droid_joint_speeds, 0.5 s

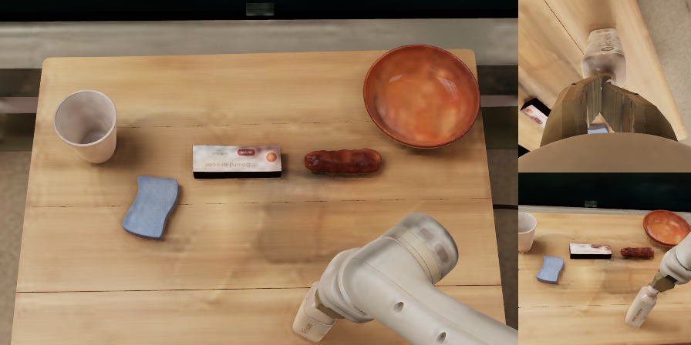R joints -36 31 66 102 -26 53 -199, 438 -104 198, 12 21 -97, -86 51 0, 34. Camera 145 -1 1326, 39 -1 -92, -2 -100 0

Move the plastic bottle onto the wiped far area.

[-0.02, -0.05, 0.01, -0.05, 0.07, 0.07, -0.05, 1.00]
